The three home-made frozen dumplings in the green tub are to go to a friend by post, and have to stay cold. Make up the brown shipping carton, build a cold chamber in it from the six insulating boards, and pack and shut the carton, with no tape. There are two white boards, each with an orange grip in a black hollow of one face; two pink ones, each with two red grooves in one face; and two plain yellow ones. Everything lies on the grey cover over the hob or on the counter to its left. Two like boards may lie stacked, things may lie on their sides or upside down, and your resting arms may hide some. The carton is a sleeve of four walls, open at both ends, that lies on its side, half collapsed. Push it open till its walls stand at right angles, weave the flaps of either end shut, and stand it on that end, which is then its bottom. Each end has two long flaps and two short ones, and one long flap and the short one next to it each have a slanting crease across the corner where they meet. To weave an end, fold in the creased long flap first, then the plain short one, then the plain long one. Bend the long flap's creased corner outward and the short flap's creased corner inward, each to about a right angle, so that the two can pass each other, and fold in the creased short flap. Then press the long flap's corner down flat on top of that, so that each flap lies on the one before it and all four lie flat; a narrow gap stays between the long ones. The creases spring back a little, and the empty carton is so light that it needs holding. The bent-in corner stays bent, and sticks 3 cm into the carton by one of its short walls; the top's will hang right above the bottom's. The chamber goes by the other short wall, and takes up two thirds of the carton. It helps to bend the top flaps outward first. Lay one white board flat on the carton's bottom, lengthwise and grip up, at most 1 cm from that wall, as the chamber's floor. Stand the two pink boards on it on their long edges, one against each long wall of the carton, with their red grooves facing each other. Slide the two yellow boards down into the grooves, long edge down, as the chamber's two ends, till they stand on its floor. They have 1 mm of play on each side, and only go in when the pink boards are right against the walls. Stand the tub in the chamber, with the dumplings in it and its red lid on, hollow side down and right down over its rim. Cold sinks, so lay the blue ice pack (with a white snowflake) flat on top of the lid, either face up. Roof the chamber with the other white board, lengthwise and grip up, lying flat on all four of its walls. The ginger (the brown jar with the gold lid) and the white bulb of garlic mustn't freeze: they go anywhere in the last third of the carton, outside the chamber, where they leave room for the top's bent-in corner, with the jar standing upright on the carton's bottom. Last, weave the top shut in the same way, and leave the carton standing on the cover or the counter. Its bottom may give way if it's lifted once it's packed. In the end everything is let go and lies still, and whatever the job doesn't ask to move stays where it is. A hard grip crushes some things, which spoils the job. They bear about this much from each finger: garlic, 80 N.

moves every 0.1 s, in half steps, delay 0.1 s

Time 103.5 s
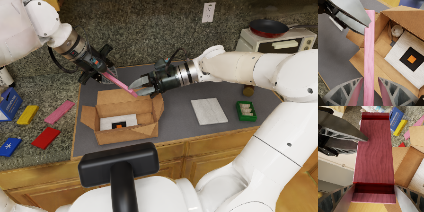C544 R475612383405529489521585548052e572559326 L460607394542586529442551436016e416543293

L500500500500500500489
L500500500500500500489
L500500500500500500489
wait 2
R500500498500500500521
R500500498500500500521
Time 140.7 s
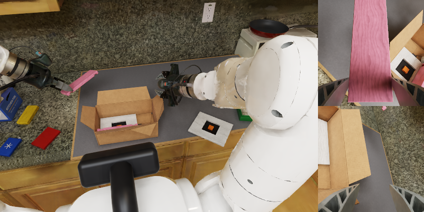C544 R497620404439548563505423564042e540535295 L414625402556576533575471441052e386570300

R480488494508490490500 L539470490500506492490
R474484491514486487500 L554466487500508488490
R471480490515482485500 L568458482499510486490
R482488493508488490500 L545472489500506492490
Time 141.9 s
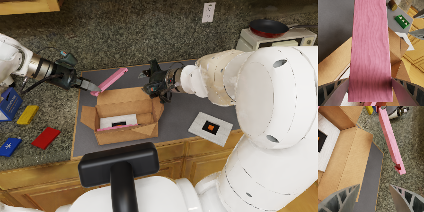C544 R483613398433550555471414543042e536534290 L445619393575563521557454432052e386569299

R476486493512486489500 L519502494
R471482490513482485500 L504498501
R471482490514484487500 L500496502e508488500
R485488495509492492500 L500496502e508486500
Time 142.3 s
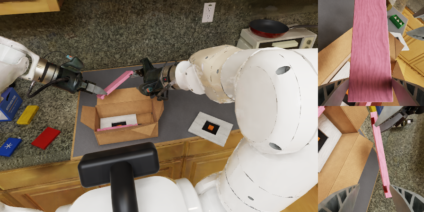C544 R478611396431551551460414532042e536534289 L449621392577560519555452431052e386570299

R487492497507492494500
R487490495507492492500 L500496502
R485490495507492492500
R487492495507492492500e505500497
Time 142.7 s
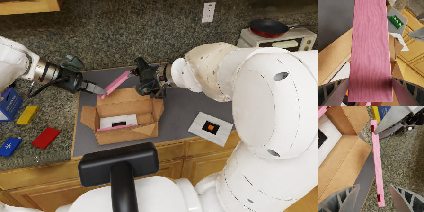C544 R475609395431552550455415526042e535534288 L449621392577560519554452431052e386569299

R489492496507492494500e508500498
R489490496505492495500
R487490497505494495500
R491494498504496497500 Le508488498
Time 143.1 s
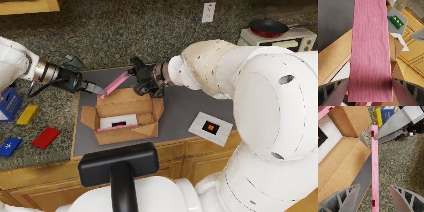C544 R472608394430553548450416520042e535534287 L449621392577560519554452431052e387568299

Le508490498
hold
hold
hold
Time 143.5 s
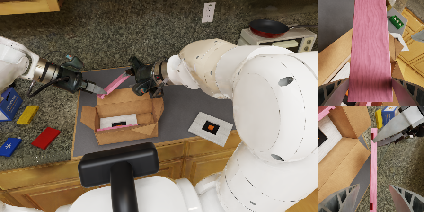C544 R472608394430554548449416519042e535534288 L449620392577560519554452431052e387567299

hold
R486512513
R477522525
R474530524
R478524521
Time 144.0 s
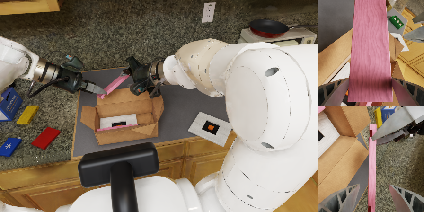C544 R469610397430553548449416518042e533534291 L449621392577560519555452431052e387567299

R484516513500502500500
R488514511
R487514507
R487514507
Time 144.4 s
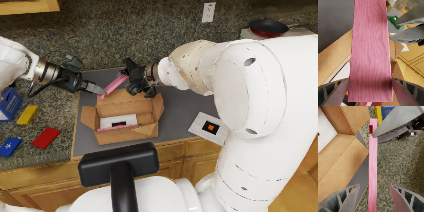C544 R466612400430553549449416518042e531535295 L449621392577560519555452431052e387567299

R489510506
R489510506
R489510506
R489510506
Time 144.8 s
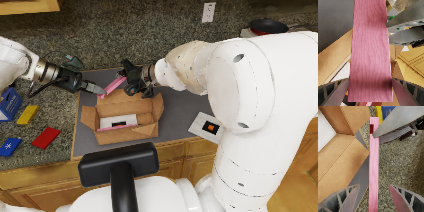C544 R464614402430553549449416518042e529535298 L449620392577560519554452431052e387567299

R493508504
R496504501
hold
hold
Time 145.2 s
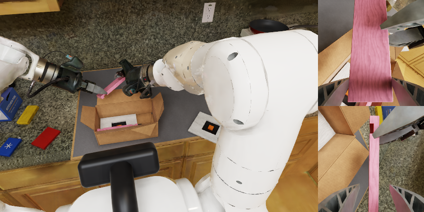C544 R463615402430553549449416518042e529535299 L449620392577560519554452431052e387567299

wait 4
R500502500500500500460
R500502500500500500460
R500502500500500500473
R500500500500500500490
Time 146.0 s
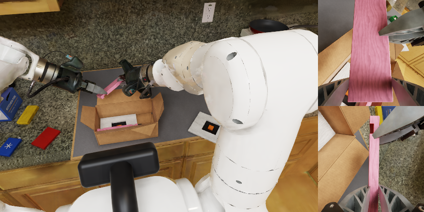C544 R463615402430553549449416519012e528535299 L449621392577560519554452431052e387567299

R500500500500500500490
R500500498500500500490
R500500500
hold
R500500498 L500500500500500500521
L500500500500500500521
L474484495500500502518
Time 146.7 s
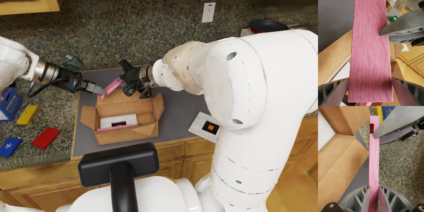C544 R463615402431553549449416519012e528535299 L449620392577560519554452431061e387567299

L449470490
L435464491502496502500
L431494500501490504500
L430518506502486508500
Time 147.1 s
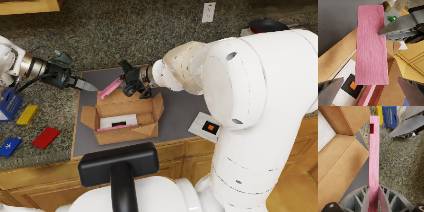C544 R462615402431553549449416519012e528535299 L440615390577561520555454431071e386567296

L428530507502484510500
R500502500491504498490 L430532506502484508500
R498504500483510495490 L432536508502484508500
R495500503482512493490 L434538508502486510500
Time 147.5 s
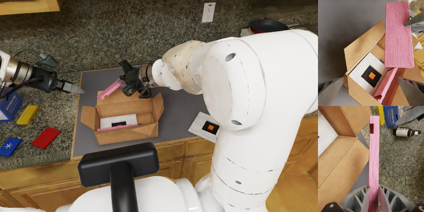C544 R463616402432556548449418524012e528535299 L426620392570565529565458437071e383568292

R494500501482512493490 L434536508502486510500
R494502501482512493490 L434536508502484508500
R494500501482512493490 L432536506502484508500
R494502501482512493490 L432536506502486510500
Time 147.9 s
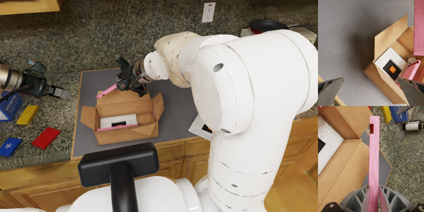C544 R462617402439565545449424540012e524535298 L413627394562569538574464443071e380570289

R494504501480512494490 L432536508500486510500
R494506501480512494490 L432536508500484508500
R495504503480512494490 L430538508502484508500e481526486
R494504501480512494490 L430542506502484510500e480528484
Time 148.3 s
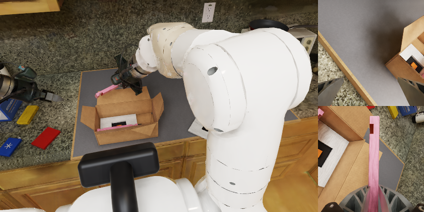C544 R461617402447574541450433555012e523536300 L400633396553572545582470451071e378572287

R494504501480512494490 L434536508502484508500
R494504501480512494490 L436534507502486508500
R494504501480512494490 L432538506502484510500
R494504501481512496490 L429542504500484510500
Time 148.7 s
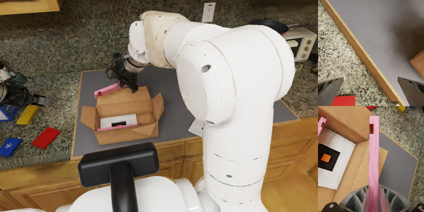C544 R461618402454582534453445569012e521537304 L386640398543574552588477459071e376576285

R494506501481512496490 L434540506500486508500
R494506501480512494490 L432540506502484508500
R492506500480512494490 L429542504502484508500e487528495
R492506500480512494490 L431542504500484508500e487530497
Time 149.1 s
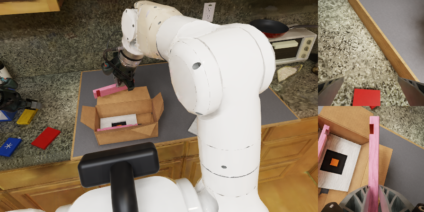C544 R460619401460588526459457580012e519539310 L372646400532576557594484469071e374579284

R494508501480512494490 L432538508502484510500
R492506502480512494490 L434536508502486510500
R492506502480512494490 L434538506502484508500
R494506501480510494490e493526546 L432538506502484508500
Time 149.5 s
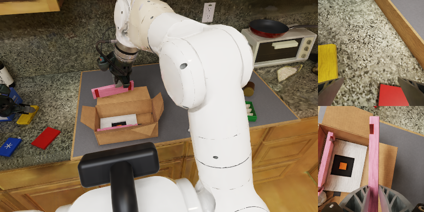C544 R459620401466593517465471589012e516543317 L359653402521577561597491479071e373584285

R496508501480512494490e494530548 L434538506502486508500
R494506501479512496490 L431540504500484508500
R496506503481512496490 L440536504500486508500
R497508505485510495490 L450530506502488508500e496522509
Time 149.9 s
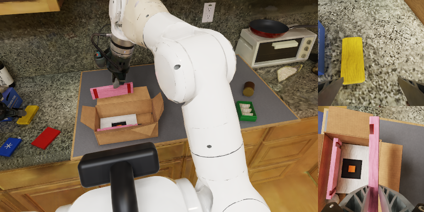C544 R459621401471596506473486595012e513549326 L345660403510576564599496489071e372587287

R494506501489506496490 L460524504501490506500e495522507
R496504501493502497490 L478516501
R498516500496502499490e506514519 L489508498
R500524502493504497490e510512520 L495504497
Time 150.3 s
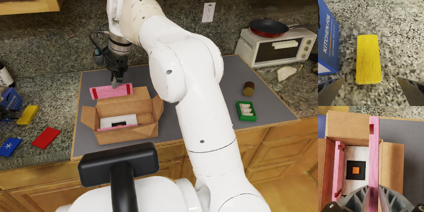C544 R458622401473596500476493597012e511553331 L339663405504576565600500495071e372589288

R502524502492504500490 L500504498
R503520504496504499490 L500504498
R502516500496504499490 L500504498
R500516500 L500504498
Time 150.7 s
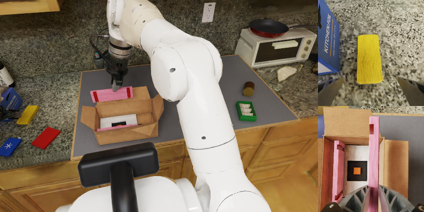C544 R458626401475597498479497598012e512555334 L339663405504576565600500495071e372589288

R500518500496502499490 L500504498
R500516500 L500504498
R500512500
R500506500e508506511
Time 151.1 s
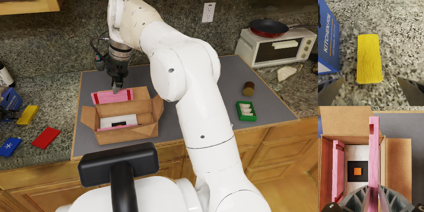C544 R458628401475597496480499598012e511557335 L339664404504576565600500495071e372590288

R500506500e508506511
R504504501
R507502503
R504502501
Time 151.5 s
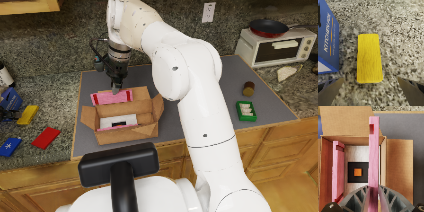C544 R457629400475597496480499598012e512557335 L339664404504576565600500495071e372590288

hold
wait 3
R502506500498500500490
R506510501
R508512500
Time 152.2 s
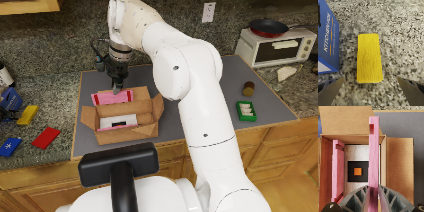C544 R458630401475597495480500598012e513557336 L339664404504576565600500495071e372590288

R508512500
R504506501
R500504502
R500508502
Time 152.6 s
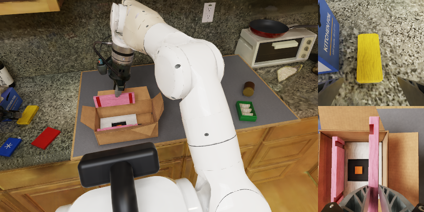C544 R459632401475597495480500598012e514557336 L339664404504576565600500495071e372590288

R500512500
R500514500
R498514498
R498512498
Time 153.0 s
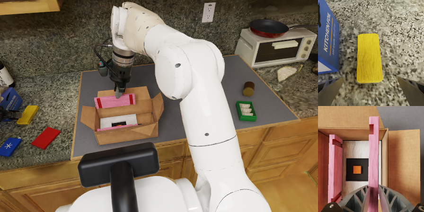C544 R459634401475597495480500598012e514557336 L339664404504576565600500495071e372590288

R498514498e508506509
R498514500e510506510
R502514500
R502514502
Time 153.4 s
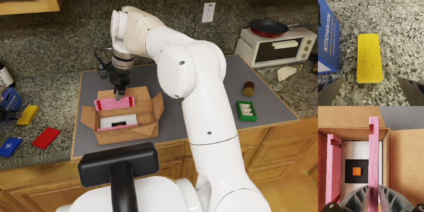C544 R459637401475597495480500598012e515557337 L339664404504576565600500495071e372590288

R500512500
R500512500
R500512500
R500514498
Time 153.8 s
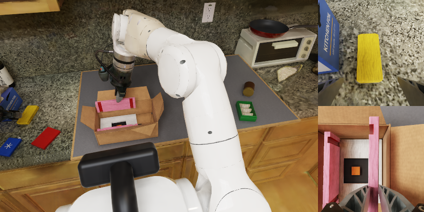C544 R459640401475597495480500598012e515558337 L339664404504576565600500495071e372590288

R500514498
R498514498
R498514500
R498514498
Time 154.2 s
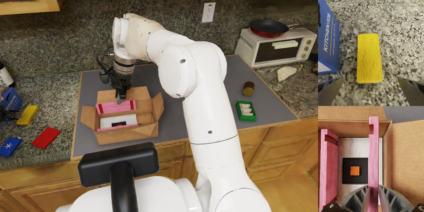C544 R459642401475597495480500598012e516558338 L339664404504576565600500495071e372590288

R500514498
R498514498
R498516500
R498512498
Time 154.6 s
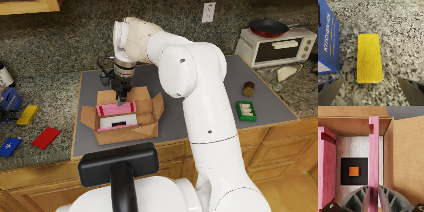C544 R459645401475597495480500598012e516558338 L339664404504576565600500495071e372590288

R500512498
R500512500
R498514500
R498514498
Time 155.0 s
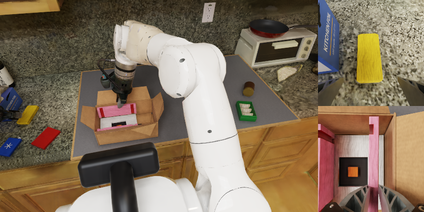C544 R459648401475597495480500598012e516559339 L339664404504576565600500495071e372590288

R498514498
R500514498
R500516498
R500516498e506508509
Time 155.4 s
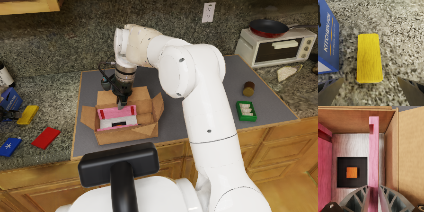C544 R459650401475597495480500598012e516560339 L339664404504576565600500495071e372590288

R498514498e506510511
R500514500
R500512502
R500510500
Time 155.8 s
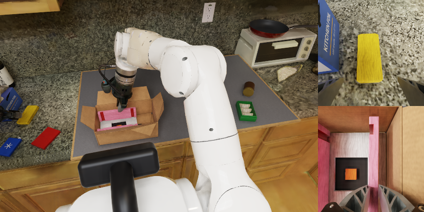C544 R459653401475597495480500598012e517561340 L339664404504576565600500495071e372590288

R500508500
R500506500
R500508500
R500508500
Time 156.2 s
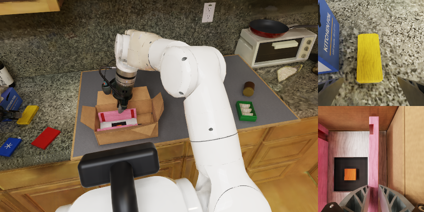C544 R459655401475597495480500598012e517561341 L339664404504576565600500495071e372590288

R500508500
R500500500
hold
R500498500
hold
R500500500500500500514 L499526513500496500500
R500500500500500500507 L495554526498492500500
L500548518498494500500
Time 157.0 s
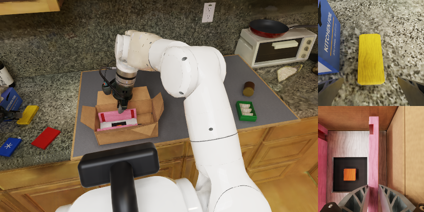C544 R459655401475597495480500598017e517561341 L338667406502576565600500497071e372591290

R500472500 L502538518
R500448500 L500534520
R499452504 L500532512
R499462504 L500516510
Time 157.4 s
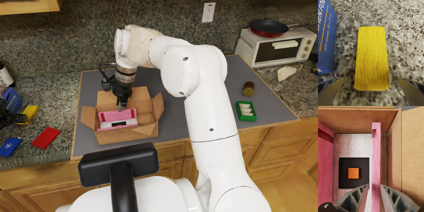C544 R459650400475597494480501598019e517560340 L338676409501576565600500499071e374594295

R498464500 L500508510
R497462505 L502508510
R498470502 L502508508
R498476500 L501506506
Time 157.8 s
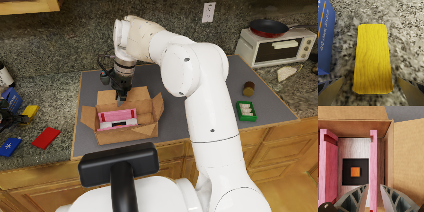C544 R459643401474597494480500598019e517559339 L337678411500576565600500499071e374596298

R498480500 L503504505
R498482502 L503502505
R498484502 L503502505
R498482502 L501504506
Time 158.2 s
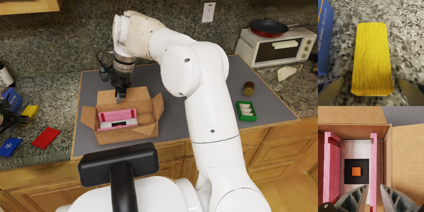C544 R459640400474597494480500598019e517558338 L338679411501576565600500499071e375596299

R500482500 L501504506
R500488500 L501500504
R500494502 L503498504
L503498504
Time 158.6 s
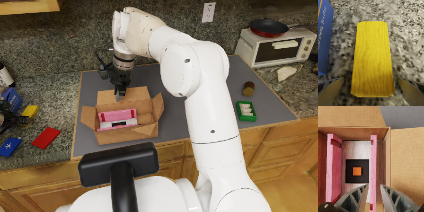C544 R459637400474596495480500598019e517558338 L337680411501576565600500499071e375597299

L503498504
L503498504
hold
hold
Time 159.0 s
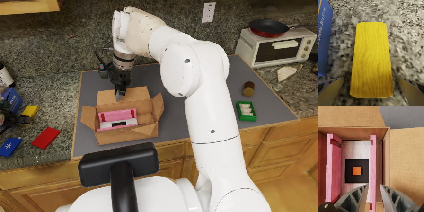C544 R459637401474597495480500598019e517558338 L338680412501576565600500499071e375597300

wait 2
L500500500498498500460
L500500500498498500460
L500498502500500500460
L500498500500500500460
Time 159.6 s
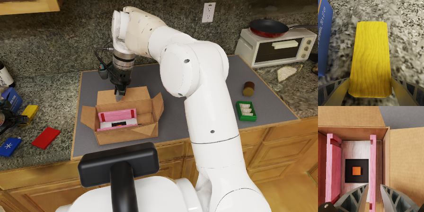C544 R459637401475597495480500598019e517558338 L338680412500577564600500499051e375597300

L498498500500500500460
L500500500500500500460
hold
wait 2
R499480496502488498540
